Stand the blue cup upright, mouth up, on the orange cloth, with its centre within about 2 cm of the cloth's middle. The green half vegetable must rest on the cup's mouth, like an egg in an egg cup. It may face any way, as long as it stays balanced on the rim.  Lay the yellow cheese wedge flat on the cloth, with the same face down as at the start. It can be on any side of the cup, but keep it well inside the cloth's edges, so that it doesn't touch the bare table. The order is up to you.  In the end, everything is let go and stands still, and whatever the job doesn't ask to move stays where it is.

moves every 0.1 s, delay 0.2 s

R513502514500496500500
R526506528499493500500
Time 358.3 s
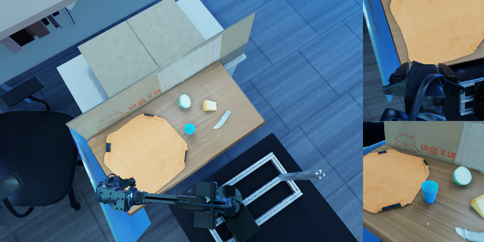C575 R452704250509599512409513460056

R538507541498490501500
R545508552498488501500
R548508554498486501500
R548508553498484501500
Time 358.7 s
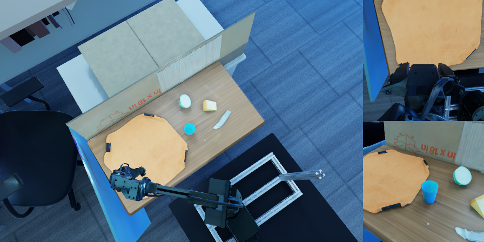C575 R462705260506599511417511446056

R549509553498484501500
R550509553497483501500
R550510552496483501500
R550510552496483501500
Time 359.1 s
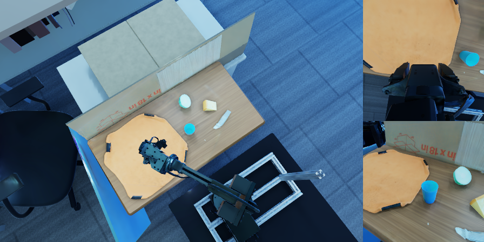C575 R479708280501599511438509422056

R552511552497483500500
R551511551497483499500
R551512551496484499500
R551512552496485500500
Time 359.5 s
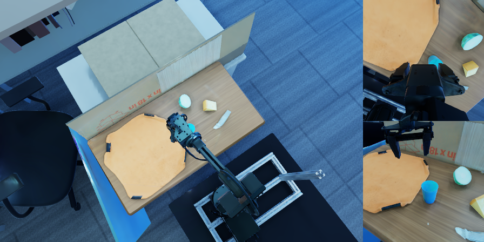C575 R498710300498600507467506406056

R550513549496487499500
R550514546496489498500
R542521536496492499500
R534527527496495499500
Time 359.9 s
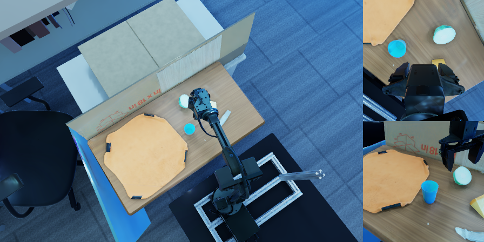C575 R515713321498600506494506400056

R519530514496498499500
R509531505
R504521501
R502510500
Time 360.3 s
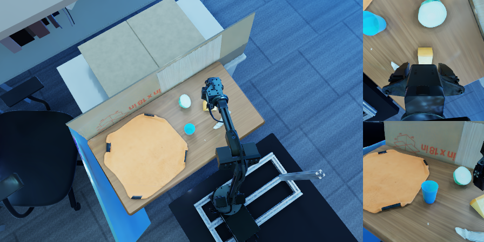C575 R526721330500600502501502400056

R502506498
R502505498
R502505499
R502505499
R502504499
R502503499
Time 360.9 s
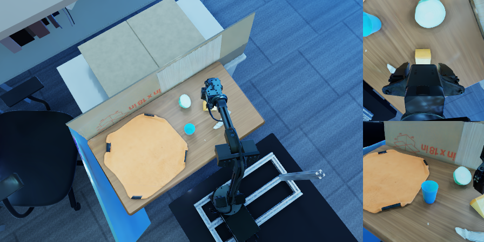C575 R526723331500600502501502400056

hold
hold
hold
hold
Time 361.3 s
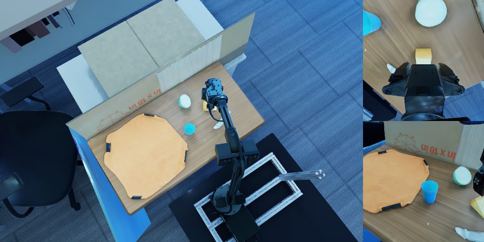C575 R526724331500600501501501400056

R500509499
R501517499
R501521499500499500500
R501522499
R501521498
R501519499
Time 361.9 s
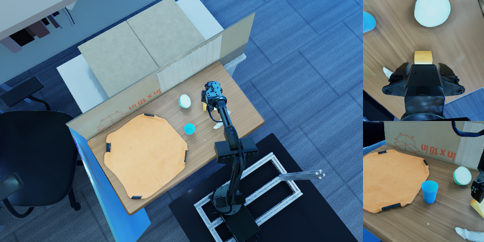C575 R526732331500600503502503400056

R501515499
R500512499
R499506500499500500460
R500502500500500500460
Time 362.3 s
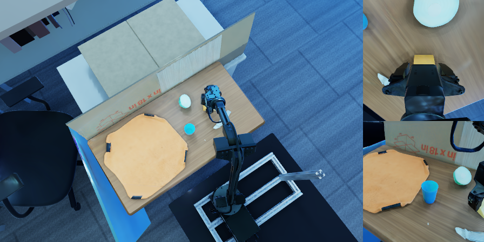C575 R527738331500600502502502400056

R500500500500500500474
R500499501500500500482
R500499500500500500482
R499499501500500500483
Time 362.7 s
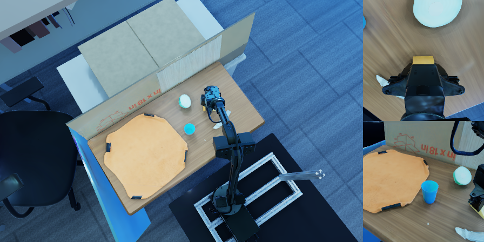C575 R527739331500600502503502400035

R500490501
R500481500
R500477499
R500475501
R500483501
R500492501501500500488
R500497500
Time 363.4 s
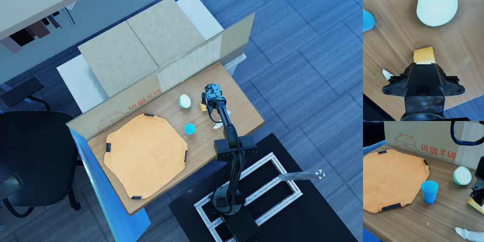C575 R527733330500600501502501400024

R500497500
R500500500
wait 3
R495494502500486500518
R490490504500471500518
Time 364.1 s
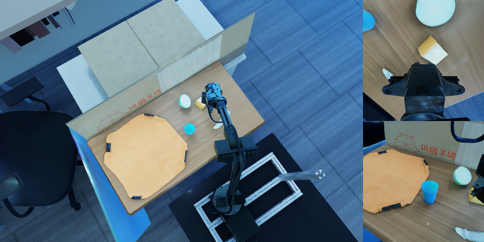C575 R527732330500600501502501400017

R487489504500467500530
R487490504500467500522
R484490504500467500512
R483490504500467500500
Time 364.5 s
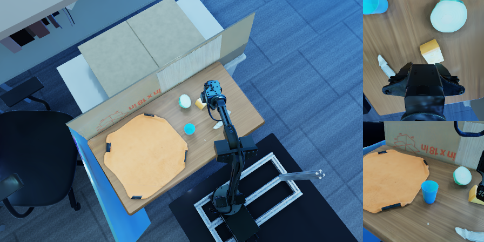C575 R526729332500600501540501408049

R486502503500480500500
R490514501500493500500
R493512500
R495506500
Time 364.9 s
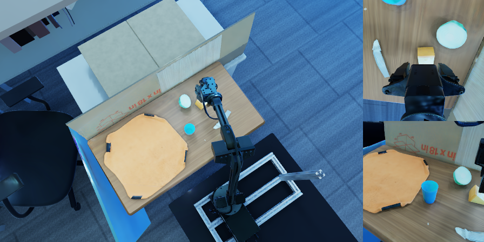C575 R521727333500600501570501428055

R496502501
R496501501
R496501501
R496501500
R496501500
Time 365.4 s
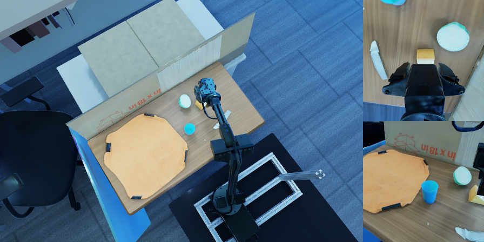C575 R521729334500600501570501429055

R498501500
hold
hold
hold
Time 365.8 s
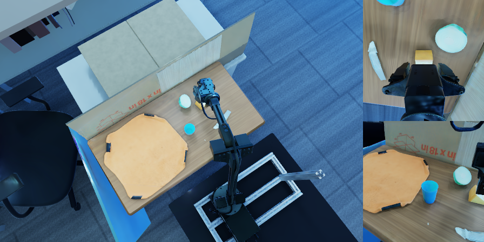C575 R520729334500600502571501429055

R501508500
R502516499499501500500
R502521498
R502521498
R502517498
R502513499
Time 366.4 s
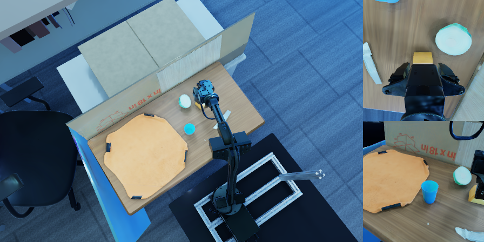C575 R520734334500600502571502430055

R502507499499501500461
R502503499499501500461
R502501499500501500475
R502500499500501500482
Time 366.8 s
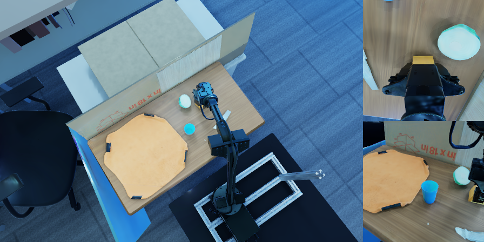C575 R520739334500600502571501430038

R502500500500501500482
R502500499500501500482
R501491499
R501482499
R501480499
R501476500
R501484500
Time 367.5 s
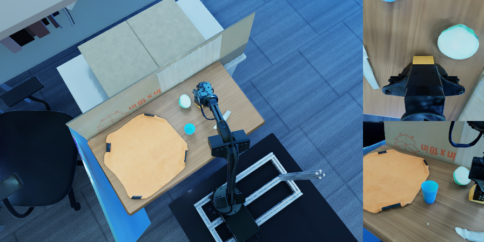C575 R520737334500600501571501430035

R501492501
R501495500
R500496500
R500497500
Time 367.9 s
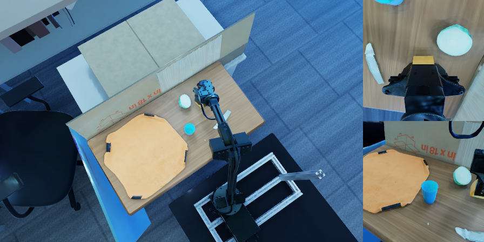C575 R520733334500600501571501430035

R501497500
R501497500
R500498500
hold
hold
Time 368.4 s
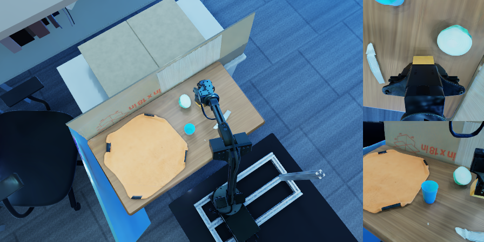C575 R520732333500600501571501430035

hold
R495486496
R491472492
R475473481
R460482470
R449496459500497500490
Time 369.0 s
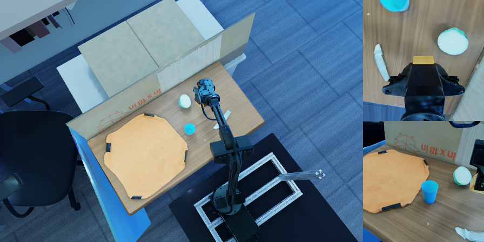C575 R519725331500600501570500428035

R444506454499496500490
R444511453500496501490
R444512454501496501490
R445513454501497500490
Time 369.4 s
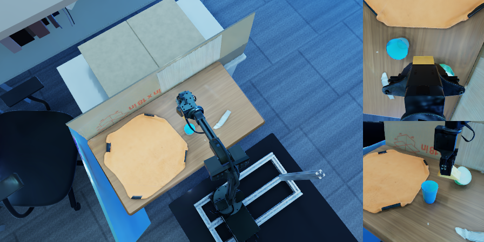C575 R501723316500600499569499428035

R447513455500496500490
R456517462500496501490
R464523469500497501490
R481526480
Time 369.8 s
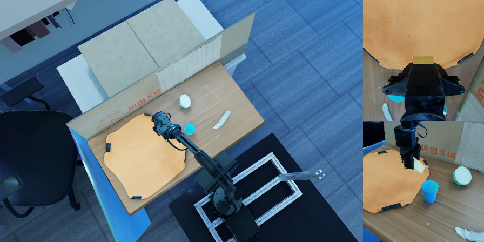C575 R478727298498600501570502429035

R491526489
R497521495
R499517497
R499510497500500500523
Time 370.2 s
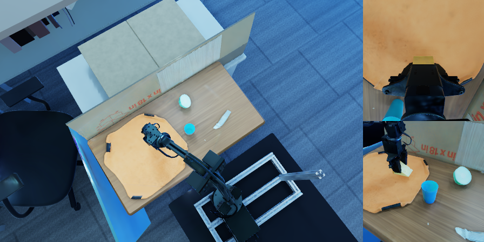C575 R473735294498600501571502430035

R499505497500499500523
R499504498500500500517
R499504498
R499504498
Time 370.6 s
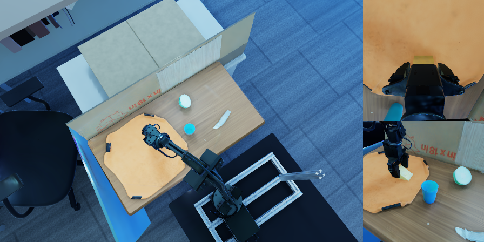C575 R473737294499600500571501430054

R499504497
R500503498
hold
hold
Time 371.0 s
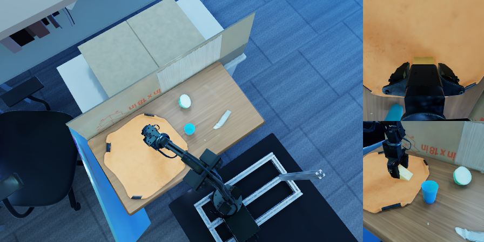C575 R472737293498600500571501430055

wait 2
R499482500
R500464500
R509459503
R516458508
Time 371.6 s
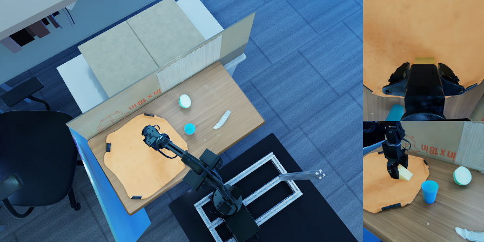C575 R473736293500600499571500430055

R536467514
R554475520
R565481522500503500500
R566484522500504499500
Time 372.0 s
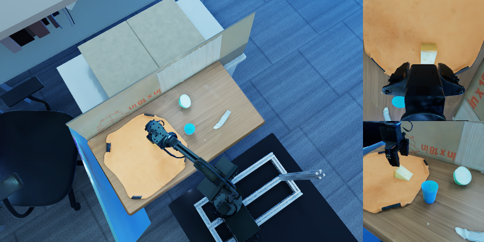C575 R483721296498600501573502432055

R555494518500504499500
R545503514500503499500
R527515507
R514522504
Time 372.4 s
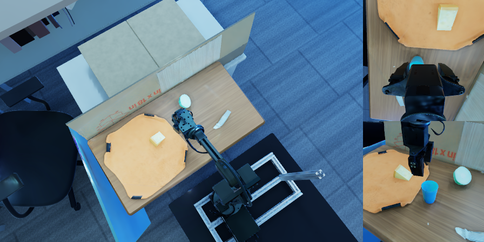C575 R502719302498600500572502431055

R506515502
R505506501
R504501501
R504499502
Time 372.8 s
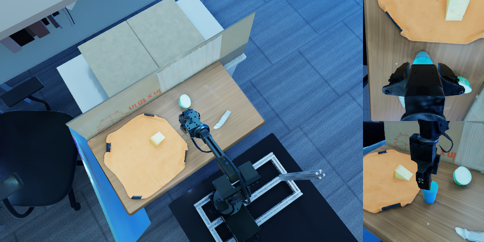C575 R506724303498600501571502430055

R504499502
R504500502
R503500501
hold
hold
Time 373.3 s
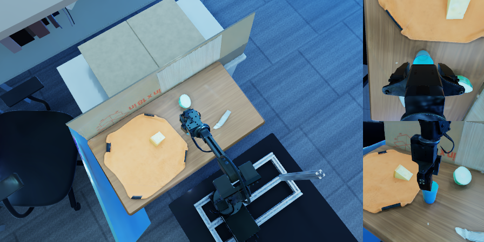C575 R507724304499600501571502430055

hold
R499507499
R497514498
R497518498
R498518498
R499514498
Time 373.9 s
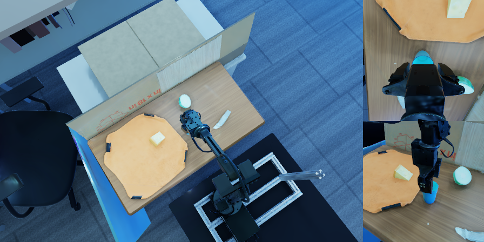C575 R507727304498600502571503430055

R499510498
R498506499
R498504499
R499502499499500500469
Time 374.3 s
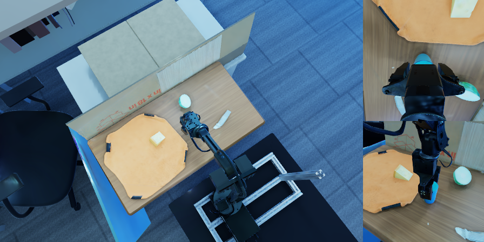C575 R507732304499600502571502430055

R499501499499500500469
R498501499500501500481
R498501499500501500483
R499501500500500501483
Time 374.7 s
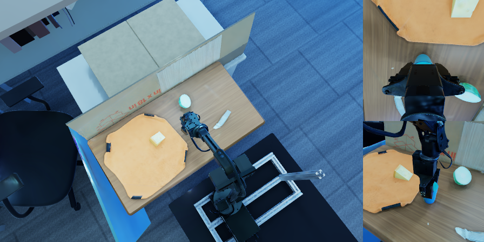C575 R507733304499600502571502430042

R499501499499500500483
R499491500
R500482500
R500477499
R499476501
R498483502
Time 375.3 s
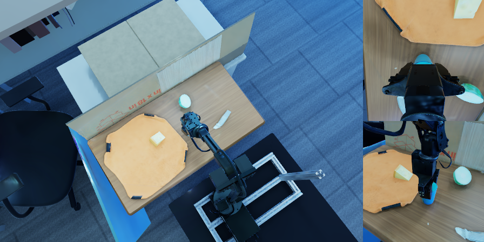C575 R508731303500600499571499430042

R499492501
R499496500
R499496500
R499496500
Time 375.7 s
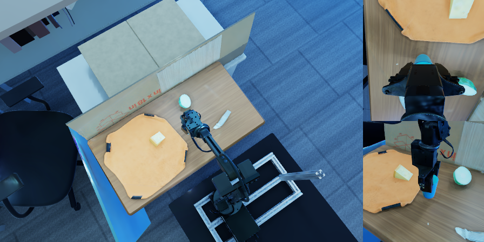C575 R507726303499600500571500430042

R499496500
R500497500
hold
hold
hold
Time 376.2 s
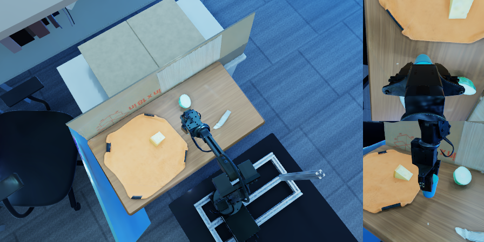C575 R507726303499600500571500430042

hold
R484496492
R469492484
R451488476
R442487471501497500490
R438487468501496501490
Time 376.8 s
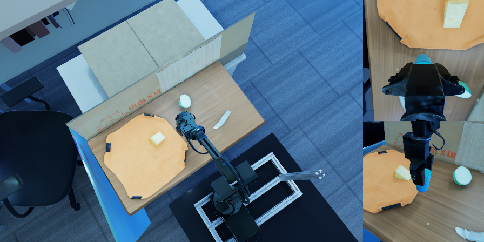C575 R500723300500600500569500428042

R438490466500496500490
R442500468500496500490
R446511469499496500490
R462524477499497499490
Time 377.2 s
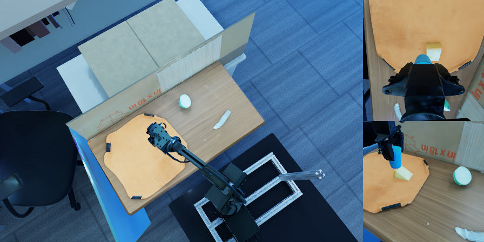C575 R477717289497600502569503428042

R475534483
R487532491
R494527496
R498519499
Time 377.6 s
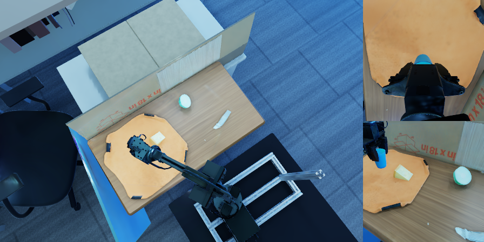C575 R463725281499600500571501430042

R500515499
R500510499500501500515
R500507498499501500515
R500505498499500500511
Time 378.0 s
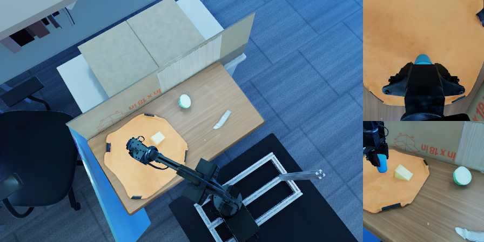C575 R462730281498600501572502430044

R500504499
R500504499
R500504498
R500503499
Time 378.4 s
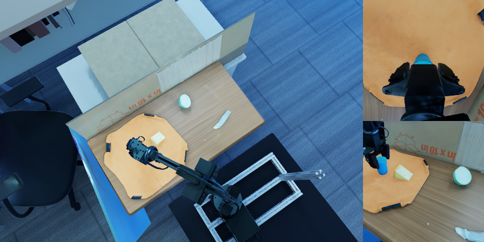C575 R462731281499600500571501430055

R500502499
hold
hold
hold
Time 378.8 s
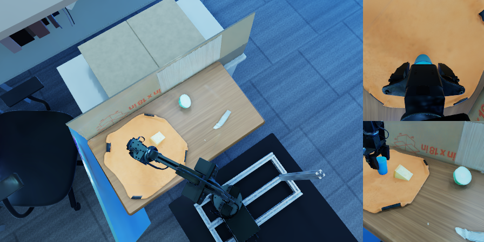C575 R462732281499600500571501430055

hold
R500484500
R500467500
R505464507499497498500
R506465517498493499500
R516478533495488495500
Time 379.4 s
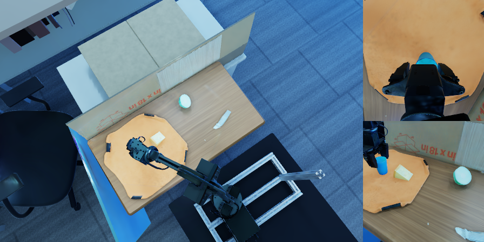C575 R463727280501600499572498431055

R525487548494485491500
R532494559494482488495
R535500562493478484495
R536501562494477482495
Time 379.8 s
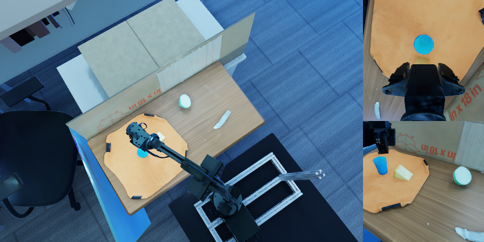C575 R468718291509599494587489451055

R536502562495477482500
R535502559497479483500
R535503557499481484500
R533509545500487487500
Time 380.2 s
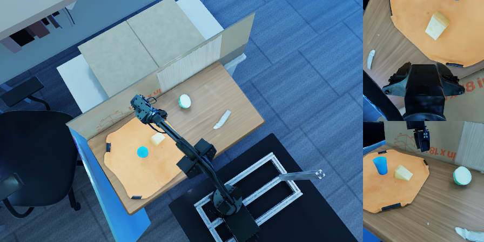C575 R480718315535593497593464489050

R532514535500492490500
R526518520500496495500
R521518511501499498500
R514509505
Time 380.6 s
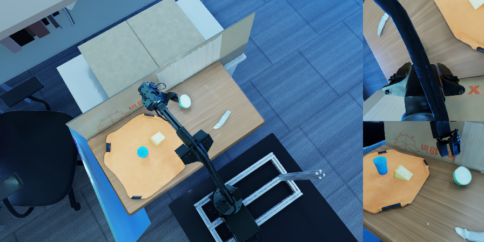C575 R491723332550586506586450508050

R508501503
R505498503
R504498503
R505498503
